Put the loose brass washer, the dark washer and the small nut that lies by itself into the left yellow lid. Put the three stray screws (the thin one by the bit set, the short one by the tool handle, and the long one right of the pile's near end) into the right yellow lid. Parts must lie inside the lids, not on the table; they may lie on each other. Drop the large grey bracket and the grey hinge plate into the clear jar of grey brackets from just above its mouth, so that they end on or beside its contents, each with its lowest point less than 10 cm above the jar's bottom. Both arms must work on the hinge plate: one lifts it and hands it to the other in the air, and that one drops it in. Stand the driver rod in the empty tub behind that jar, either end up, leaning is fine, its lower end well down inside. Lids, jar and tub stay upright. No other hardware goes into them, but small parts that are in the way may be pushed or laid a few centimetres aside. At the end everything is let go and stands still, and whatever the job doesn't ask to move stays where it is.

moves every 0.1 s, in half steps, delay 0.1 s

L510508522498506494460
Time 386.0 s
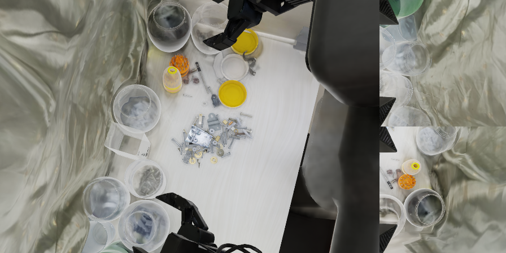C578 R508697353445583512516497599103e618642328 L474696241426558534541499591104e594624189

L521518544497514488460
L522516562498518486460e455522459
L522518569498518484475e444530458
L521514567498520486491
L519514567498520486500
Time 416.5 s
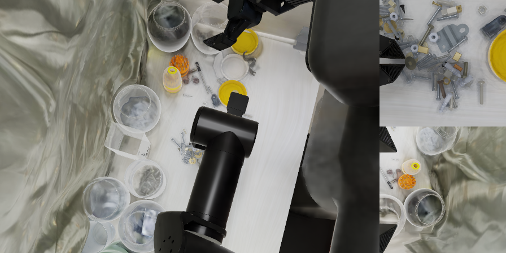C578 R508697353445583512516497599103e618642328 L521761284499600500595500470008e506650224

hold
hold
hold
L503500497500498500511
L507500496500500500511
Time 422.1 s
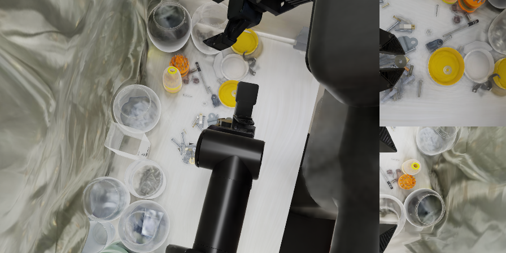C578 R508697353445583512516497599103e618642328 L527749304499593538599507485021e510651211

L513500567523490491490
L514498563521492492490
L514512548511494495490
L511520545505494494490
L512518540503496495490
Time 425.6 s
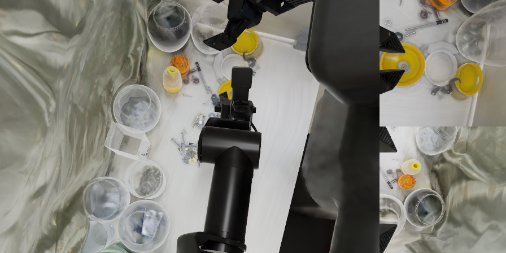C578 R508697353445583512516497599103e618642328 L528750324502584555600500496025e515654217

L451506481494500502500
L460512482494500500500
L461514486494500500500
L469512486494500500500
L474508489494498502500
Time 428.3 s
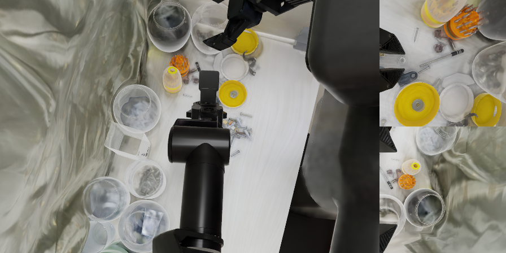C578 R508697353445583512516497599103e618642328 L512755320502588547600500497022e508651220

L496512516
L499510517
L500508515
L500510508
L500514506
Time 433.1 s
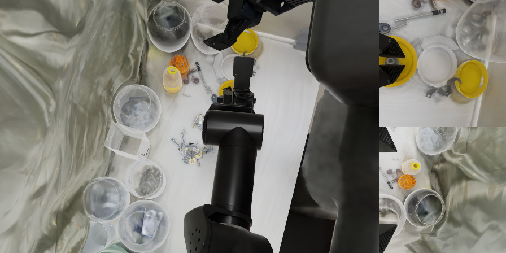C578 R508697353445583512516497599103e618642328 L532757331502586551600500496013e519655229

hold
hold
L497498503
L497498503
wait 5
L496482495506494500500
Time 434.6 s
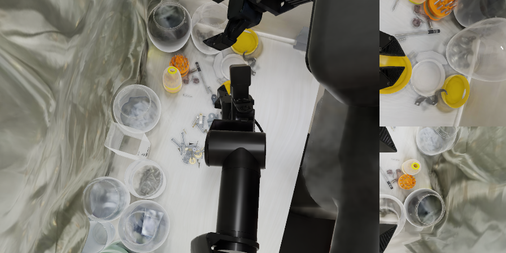C578 R508697353445583512516497599103e618642328 L526750330492578562599502511016e522656218

L475508499504482499500
L482510501502486499500
L481508506504486499500
L480508504502486499500
L486508502502488499500
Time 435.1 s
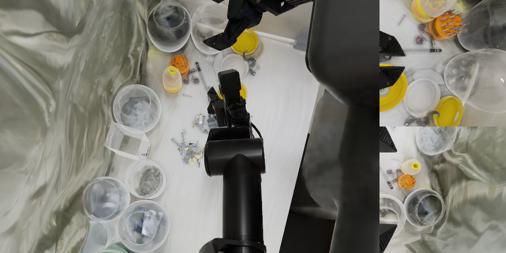C578 R508697353445583512516497599103e618642328 L519752330482576563597501526016e526657217

L491504507502490499500
L490506503
L489504505
L487506506
L489502505
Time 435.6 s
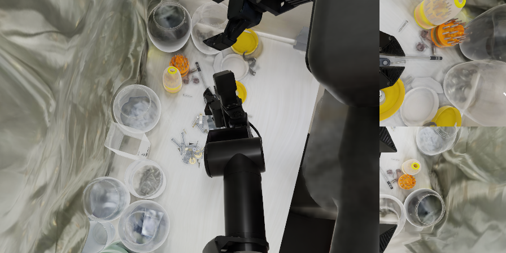C578 R508697353445583512516497599103e618642328 L516754330479575562595501531016e527657219

L495498506
L497498505
L499498504
L499498502
L499498504
L499498504
L501498504
L501496504
L499496504
L499498502
L501498502
hold
L501498502499498498494
L501498502499498498494
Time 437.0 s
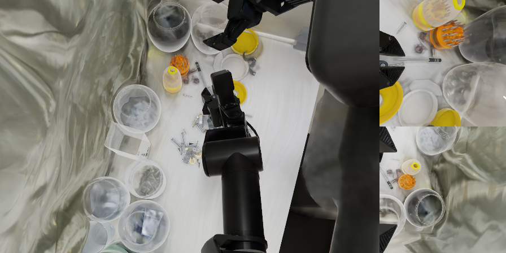C578 R508697353445583512516497599103e618642328 L515754331479575562595501532016e527657219

L499498502500500500495
hold
hold
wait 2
L493502510500506500500
L482506518500510500500
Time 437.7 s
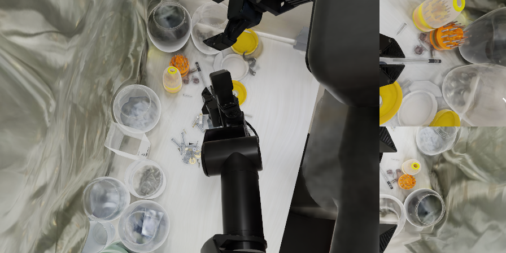C578 R508697353445583512516497599103e618642328 L514754331480576562595500531010e526657220

L472512518501512502500
L474516518501512502500
L484516511498508501500
L492512509500506500500
L499508504
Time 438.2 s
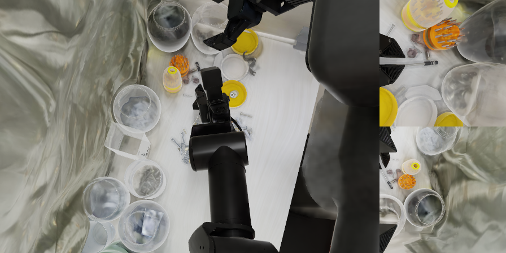C578 R508697353445583512516497599103e618642328 L510758334485576564597500523010e522656225

L500506500
L501506498
L501508496
L501508496498500501490
L500508494498500501490
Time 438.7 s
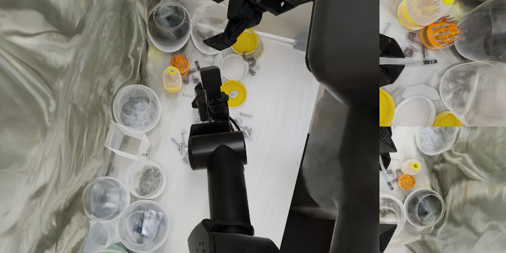C578 R508697353445583512516497599103e618642328 L510758336486575565598500522008e522656226

L500508492498500501495
L500508492
L500508492
L500508492
L501486487
L501464483
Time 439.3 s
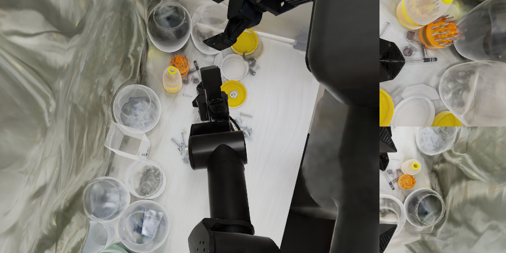C578 R508697353445583512516497599103e618642328 L510758336486575564598500521000e522656225

L497442482508512498500
L492434479514522498500
L479438464515526500500
L481440462515526500500
L476442459515526502500
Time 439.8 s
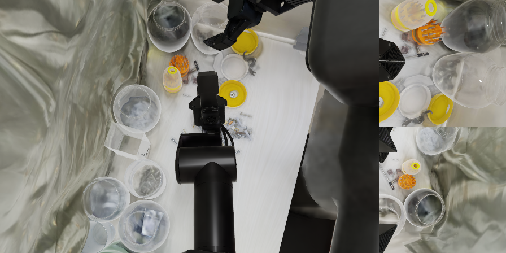C578 R508697353445583512516497599103e618642328 L510743331499569572600496505000e514653211

L478442459515526500500
L475446455513524501500
L473446456515524500500
L482470472508514500500
L486496487
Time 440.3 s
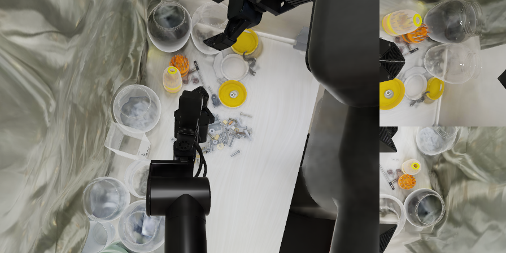C578 R508697353445583512516497599103e618642328 L506729322517559579598495483000e504646198

hold
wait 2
L506512505496494501516
L509524510494486502516
L520536519492478500514
L523548522487474499506
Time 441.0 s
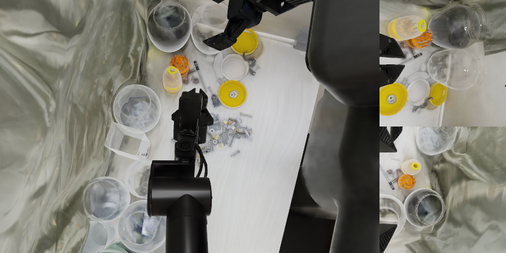C578 R508697353445583512516497599103e618642328 L505732322510562578599497489012e506646199

L526550524487472498500
L524548524489472499500
L525548522489472499500
L524544520489474499500
L520530517493482498500
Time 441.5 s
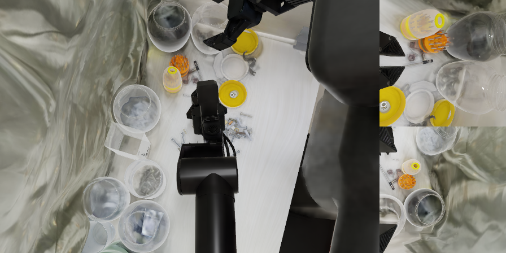C578 R508697353445583512516497599103e618642328 L509745327490570571599499515016e516653208

L515524515495486497500
L507524509494486500500
L510522507496488499500
L510516507496490499500
L506514507496492499500
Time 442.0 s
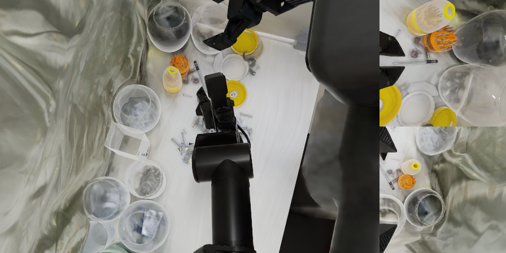C578 R508697353445583512516497599103e618642328 L512751330482573566596500526016e522656215

L506512507498492499500
L504514505498492499500
L506514505498492499500
L504508505498492501500
L502504501
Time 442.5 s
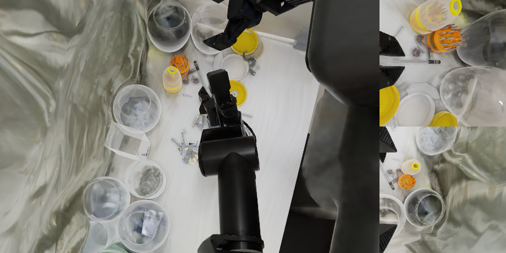C578 R508697353445583512516497599103e618642328 L513754331478575562595500532016e526657219

hold
hold
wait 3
L494504516
L490508530
L489502528
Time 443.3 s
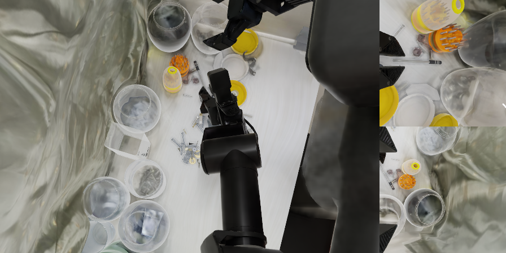C578 R508697353445583512516497599103e618642328 L513755333477576561594500534016e527657222

L488502522
L489508520
L492506521
L493504519
L495502512
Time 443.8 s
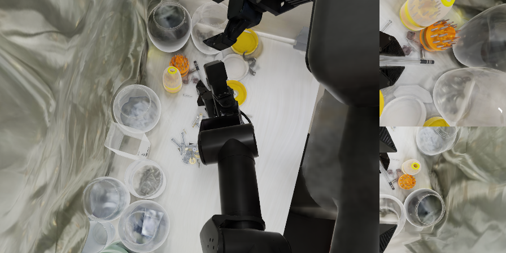C578 R508697353445583512516497599103e618642328 L511757338477575562594500534016e527657228

L496504507
L495510506e489496513
L497508505e489496512
L497504503
L499502502
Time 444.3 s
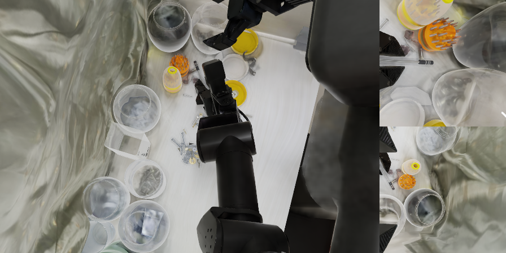C578 R508697353445583512516497599103e618642328 L510759339477575562594500534016e526656232

L500504500
L501504502
L503502503499502498485
L502502499499502498485
L501502498500502500490
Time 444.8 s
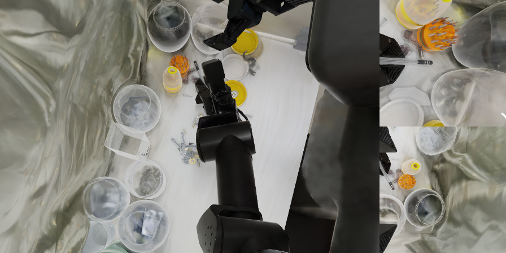C578 R508697353445583512516497599103e618642328 L510759340478575562594500534007e526656232

hold
hold
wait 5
L500476494
L499450488500504500497
L494430485510518499497
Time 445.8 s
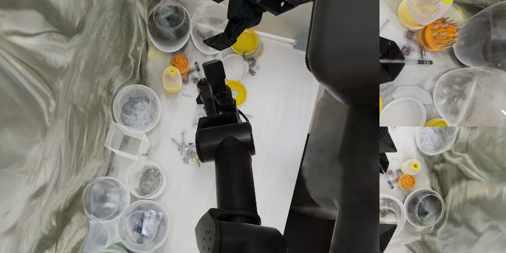C578 R508697353445583512516497599103e618642328 L511757338479576561595500533004e524656229

L489428476515530500497
L480436458515532500497
L477436457515532502497
L474438453515532502497
L476440453517534501497
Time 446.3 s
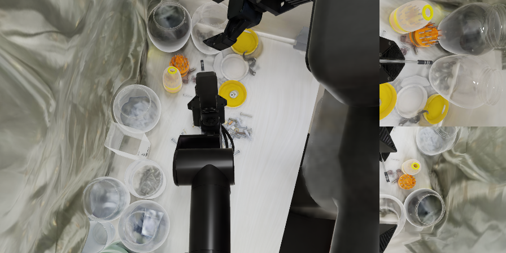C578 R508697353445583512516497599103e618642328 L510740330499568574600495506004e511652210

L471444450515534502497
L472446448515532502497
L477466471509518502497e485480469
L485490490
L500492506
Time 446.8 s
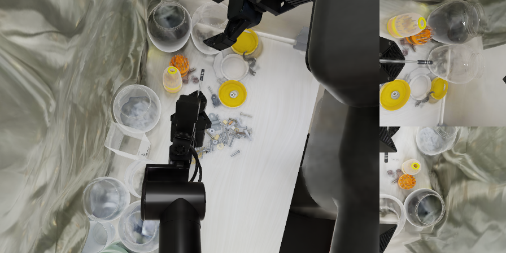C578 R508697353445583512516497599103e618642328 L506729320518560578598496481004e502644197

L502494506
L500496506
L500496506
L501496504
L499496504
L499496504
L499496504
L499496504
L499496504
L501498504
L501498502
L499494504502500501497e502500499
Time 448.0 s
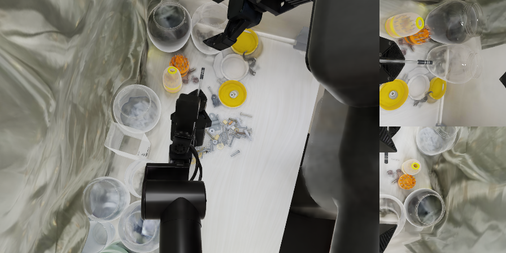C578 R508697353445583512516497599103e618642328 L506729320518559579598496481004e503644197

L499482511505504503497e504502499
L497466520508508506497e508504498
L495450526513512509497e512506499
L492438529514516513497e516508498
L484432525515518516497e518510497
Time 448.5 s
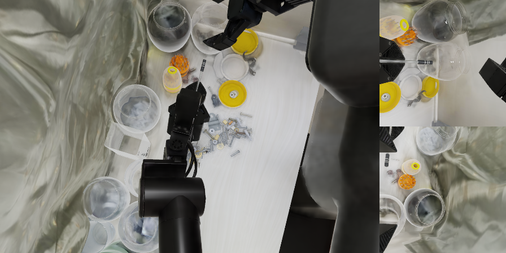C578 R508697353445583512516497599103e618642328 L505721324521555581596503473004e504645197

L475428522514518519497e522510496
L463432509509518524497e524510495
L451434495506518527497e527512494
L438444478501516531497e529510492
L422456462493510535497e531510491
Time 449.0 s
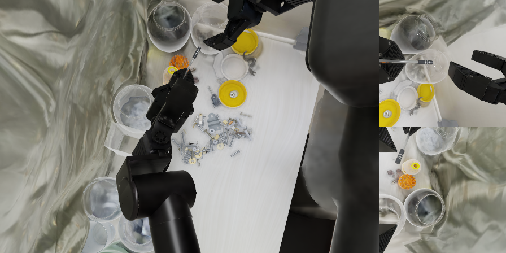C578 R508697353445583512516497599103e618642328 L496705325524555580586527456004e510647196

L411468442485506535497e534510488
L402478420478502533497e534508488
L394484399472496533497e535506486
L390490380468490532497e537506483
L396492361465486529497e537504483
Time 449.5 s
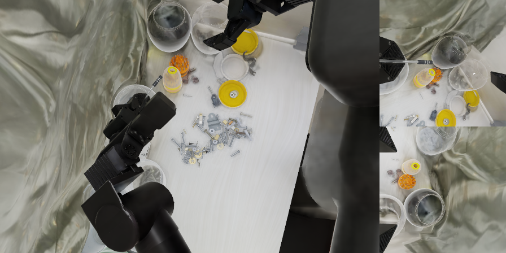C578 R508697353445583512516497599103e618642328 L471699305506576565572542445004e517649193

L404492347461482524497e535502484
L415490341460478520497e533502484
L430486343461476515497e529500485
L447484353463476510497e528500488
L462482367469478509497e524500489
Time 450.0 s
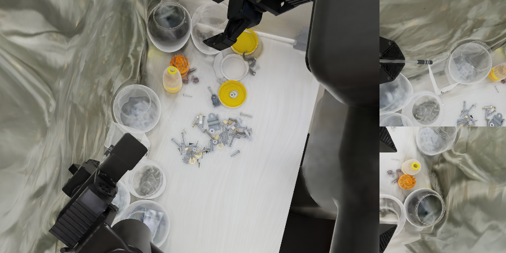C578 R508697353445583512516497599103e618642328 L449697268482592535573536442004e525649189

L475482391477482507497e522498490
L486488417482486503497e516498491
L494492452490490501497e510500497
L499498484e504500499
hold
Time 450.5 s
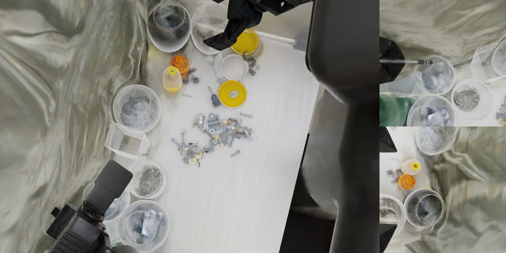C578 R508697353445583512516497599103e618642328 L443693242474596512580528447004e529649187

hold
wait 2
L498502484492496502497
L496506470487490504497
L496514457481486506497
L496522449476482505497e498496494
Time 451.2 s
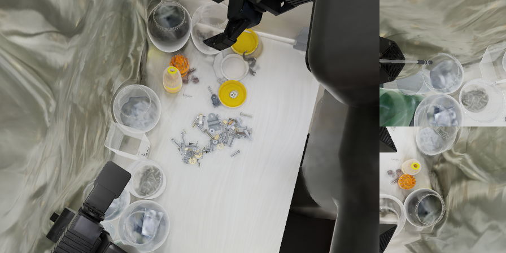C578 R508697353445583512516497599103e618642328 L441694237471596503582527450004e529649187

L498538457476480503497e497502505
L496548464474482505497
L499556482474482505497
L500560494476482505497
L502562506478480504497
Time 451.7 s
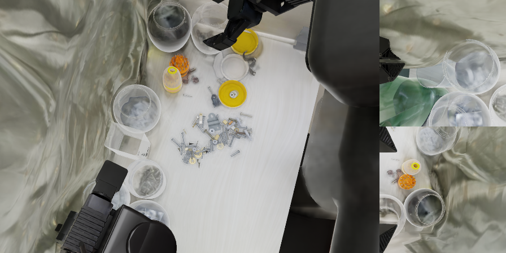C578 R508697353445583512516497599103e618642328 L440704226467591475589521460004e530651192

L502564508476480505497
L502564514487490498497
L501562516499498490497
L495552506501498489497
L495546504502498491497
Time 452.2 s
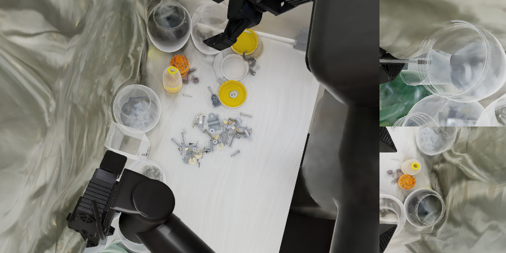C578 R508697353445583512516497599103e618642328 L440720227472587460593515468004e528655204

L494532502502498493497
L496526499
L494524500
L498524501501500498497
L496518501e482496497
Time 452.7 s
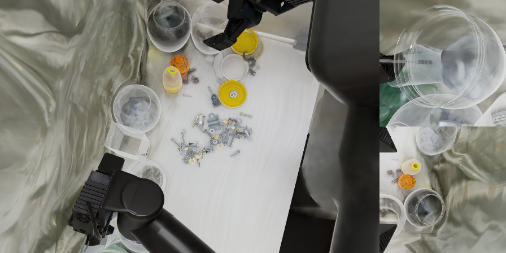C578 R508697353445583512516497599103e618642328 L439729227476589461594512469004e526656207

L496514499e482496495
L493510498498502499497
L496512499
L496512499
L499510502
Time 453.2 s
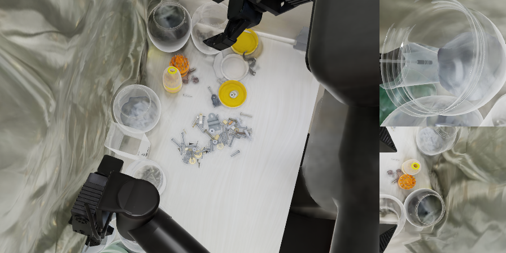C578 R508697353445583512516497599103e618642328 L439732226477589461594511469004e523655207

L499506504502500499514
L499502504502500499507
hold
hold
hold
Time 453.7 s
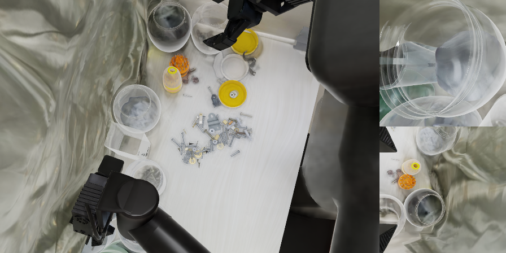C578 R508697353445583512516497599103e618642328 L439733226477589461594510469010e523655207

hold
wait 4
L506478505
L509458508
L510446512513502502500
L516446512527504501500
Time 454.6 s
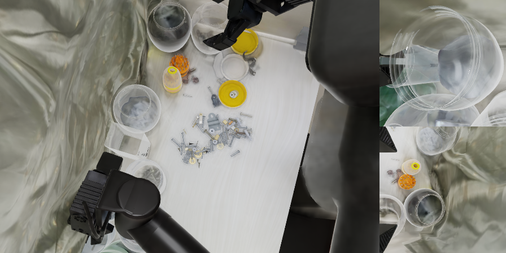C578 R508697353445583512516497599103e618642328 L440728228477590464594511469010e524655205

L523448506533504499500
L524452504533506499500
L531458506533504499500
L535460505532500497500
L541466507531500493500
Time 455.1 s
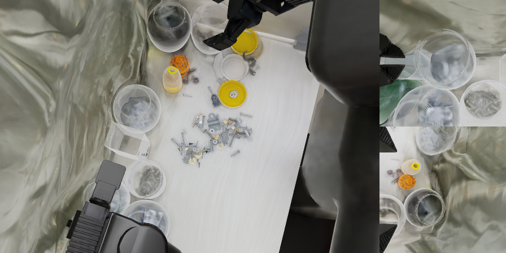C578 R508697353445583512516497599103e618642328 L444716233478597491593519470010e532653193

L542470509531500493500e535480457
L545476510533500493500e540480459
L547480505531500491500
L552484506531498491500
L553486510533498491500
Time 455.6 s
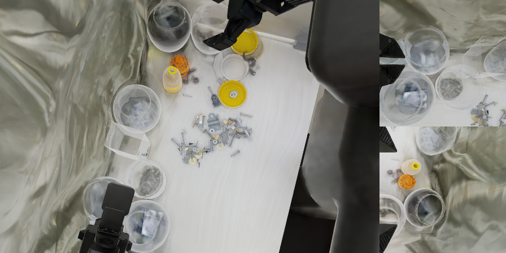C578 R508697353445583512516497599103e618642328 L456708238485596525595521476010e543648184

L555492511533498491540
L553496510533498491540
L564500513528502490537
L570502513526506490519
L555504509519506493509
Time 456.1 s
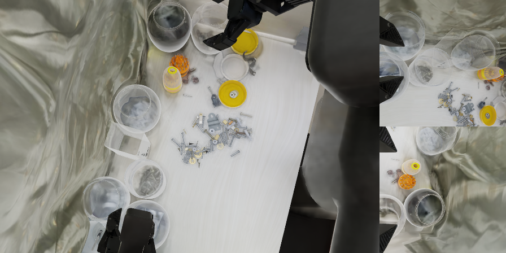C578 R508697353445583512516497599103e618642328 L470705243493584553596520481050e556645181

L554512505515506494500
L563512517519510494500
L567516514517510493500
L560516512515508494500
L551514512515508496500
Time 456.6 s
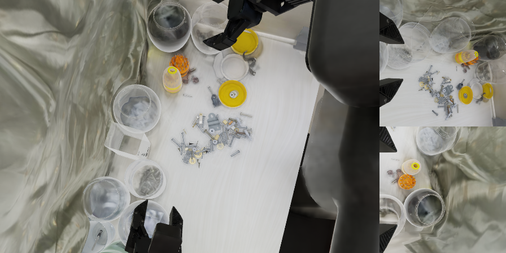C578 R508697353445583512516497599103e618642328 L483706247501575566595520477056e563642180

L546514510512508497500
L538512508509506495500
L531510508507504496500
L523508506505504496500
L520506505506504498500
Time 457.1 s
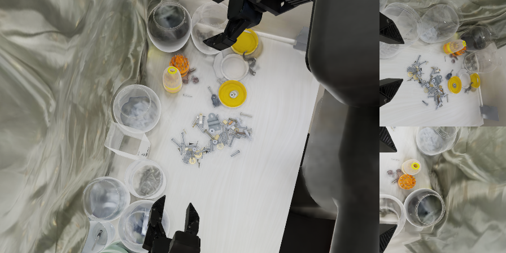C578 R508697353445583512516497599103e618642328 L493708250507567574594520473056e565640179

L518506503
L518506505503502497500
L519506507505504496500
L518506505506504498500
L513504502
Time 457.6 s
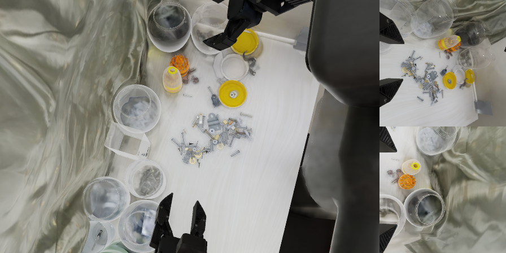C578 R508697353445583512516497599103e618642328 L497709251509563577594520472056e566640179

L507502502
L504502501
L504502501
L504500501
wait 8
R500500500500500500460
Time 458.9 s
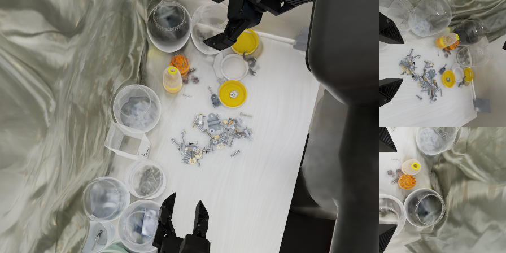C578 R508697353445583512516497599103e618642328 L498709252510563577594520471056e566640179

R500500500500500500460
R500500500500500500460
R500500500500500500460
R500500500500500500460
R500500500500500500461
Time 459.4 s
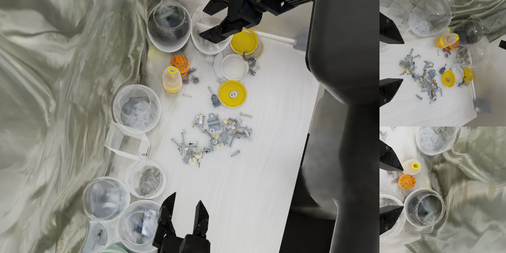C578 R508697353445583512516497599049e618642328 L498709252510563577594520471056e566640179

R500500500500500500474
R500500500500500500488
hold
hold
hold
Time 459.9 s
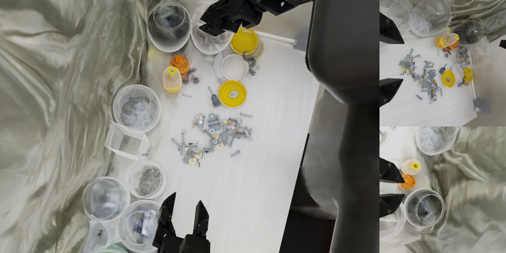C578 R508697353445583512516497599017e618642328 L498709252510563577594520471056e566640179

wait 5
R498508499e498502499
R493532491497502497500e489508497
R487566483494504493500e478516496
R479592471493506491500e467522495
R480610460492508488500e459526493
R480622445490506486500e452528491
